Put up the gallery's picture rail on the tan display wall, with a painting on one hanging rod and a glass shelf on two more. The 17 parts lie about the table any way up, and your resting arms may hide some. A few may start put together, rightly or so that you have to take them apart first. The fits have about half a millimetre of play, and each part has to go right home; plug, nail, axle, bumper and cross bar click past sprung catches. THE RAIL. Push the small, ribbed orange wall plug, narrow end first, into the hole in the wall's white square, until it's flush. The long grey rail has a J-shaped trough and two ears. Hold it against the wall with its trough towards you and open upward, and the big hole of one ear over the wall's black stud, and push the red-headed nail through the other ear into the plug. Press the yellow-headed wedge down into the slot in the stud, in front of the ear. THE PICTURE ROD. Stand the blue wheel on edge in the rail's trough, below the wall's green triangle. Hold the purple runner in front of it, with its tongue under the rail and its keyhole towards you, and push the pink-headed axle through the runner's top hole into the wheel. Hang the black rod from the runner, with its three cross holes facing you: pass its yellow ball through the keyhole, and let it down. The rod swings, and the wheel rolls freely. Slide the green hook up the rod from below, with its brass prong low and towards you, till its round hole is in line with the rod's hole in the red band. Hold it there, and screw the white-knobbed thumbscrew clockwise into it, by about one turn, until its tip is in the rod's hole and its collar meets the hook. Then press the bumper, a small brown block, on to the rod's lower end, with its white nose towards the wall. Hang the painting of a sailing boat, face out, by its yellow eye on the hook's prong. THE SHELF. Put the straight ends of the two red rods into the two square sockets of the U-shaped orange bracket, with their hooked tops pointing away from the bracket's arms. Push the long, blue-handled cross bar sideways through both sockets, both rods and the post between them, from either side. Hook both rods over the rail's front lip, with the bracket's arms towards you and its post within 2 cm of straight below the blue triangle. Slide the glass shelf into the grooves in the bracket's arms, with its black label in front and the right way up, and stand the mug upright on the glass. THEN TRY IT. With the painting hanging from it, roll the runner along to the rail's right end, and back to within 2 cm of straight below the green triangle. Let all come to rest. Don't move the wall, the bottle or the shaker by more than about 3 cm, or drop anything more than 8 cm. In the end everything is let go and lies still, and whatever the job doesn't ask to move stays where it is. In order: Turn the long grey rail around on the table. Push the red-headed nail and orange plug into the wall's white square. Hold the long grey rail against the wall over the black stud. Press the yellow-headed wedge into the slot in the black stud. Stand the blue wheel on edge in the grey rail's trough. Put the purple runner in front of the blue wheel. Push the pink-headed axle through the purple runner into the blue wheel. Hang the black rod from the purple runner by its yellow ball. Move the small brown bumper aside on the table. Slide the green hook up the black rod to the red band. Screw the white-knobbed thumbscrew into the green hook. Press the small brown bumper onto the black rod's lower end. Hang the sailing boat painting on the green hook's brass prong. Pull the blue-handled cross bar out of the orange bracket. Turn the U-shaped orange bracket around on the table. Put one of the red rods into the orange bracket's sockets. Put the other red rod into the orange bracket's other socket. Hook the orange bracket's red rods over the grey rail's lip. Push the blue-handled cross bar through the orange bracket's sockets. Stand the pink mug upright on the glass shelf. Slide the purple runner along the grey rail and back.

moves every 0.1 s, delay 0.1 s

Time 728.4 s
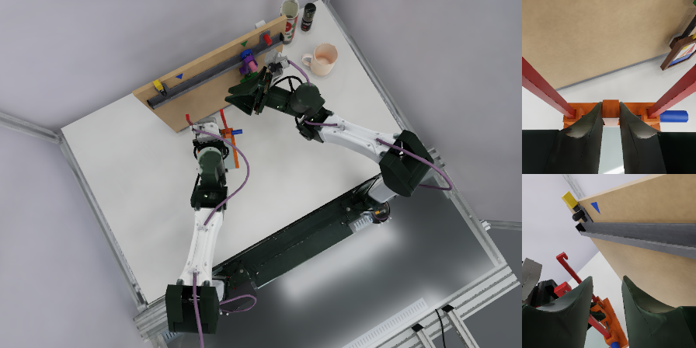C583 R481666326406481529517548586030 L465696312483534593598501518016

R501498500 L482493527502475499490
L486493519502481499490
R499503498 L488494515502485499490
R499503498 L490493513502488499490
R499503498 L492491515503490499490
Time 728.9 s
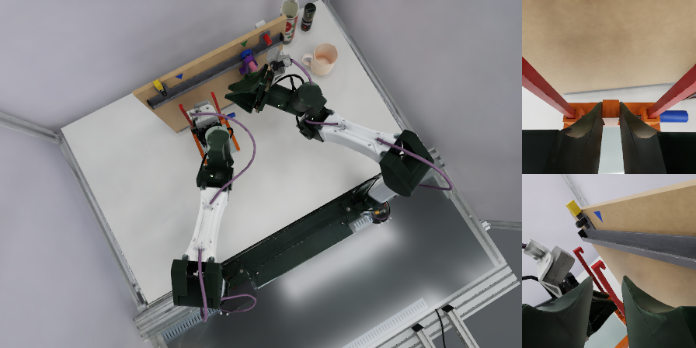C583 R482664327407479529517547587030 L460696320463534586592502539016

R499503498 L493492514503492498490
R499503498 L496493510502494498490
R499503499 L497493510502495499490
R500503499 L495492511502495499490
R500503499 L494492513503495499490
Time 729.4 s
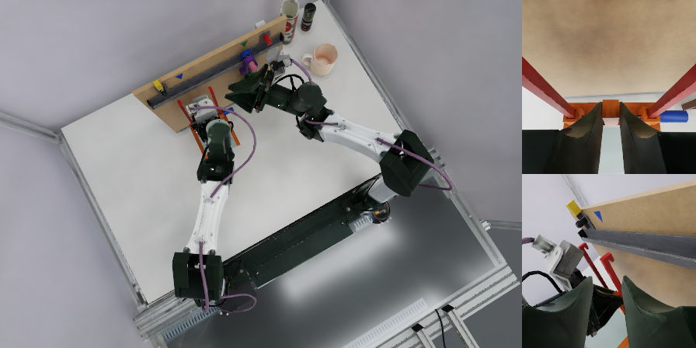C583 R482664327407479529517547587030 L459696323460534585591502542016

R500503499 L493492512503495499490
R500503499 L493492509502495499490
R500502499 L493492507502495499490
R500503499 L493491506503496499490
R500503500 L493492505503496499490
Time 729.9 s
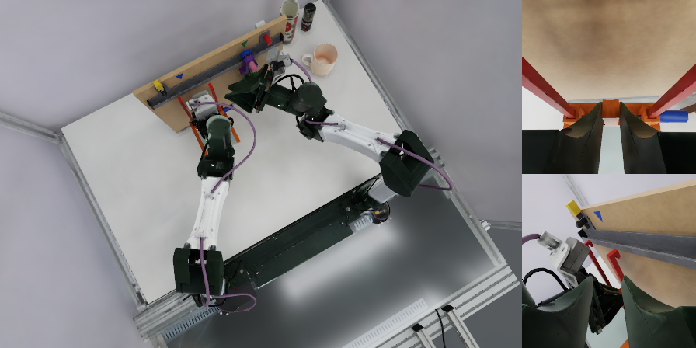C583 R482664327407479529517547587030 L459696325460535585590502543016

R500502500 L493492505503496499490
R500502500 L494492505503496499490
R500502500 L495493505503496499490
R500502500 L497494503502497499490
R500502500 L498497501
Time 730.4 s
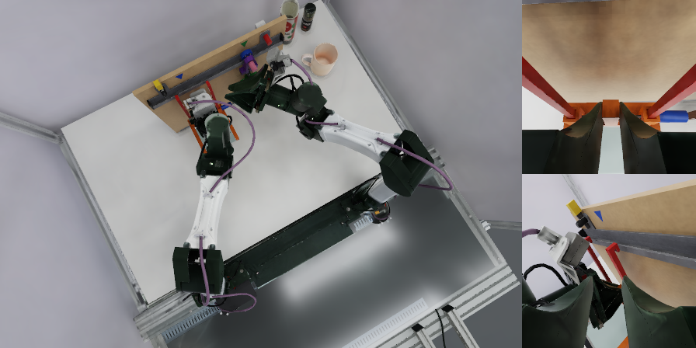C583 R482664327407479529516547587030 L458695327458533584589500545016

R500502500
R500502500
hold
hold
hold
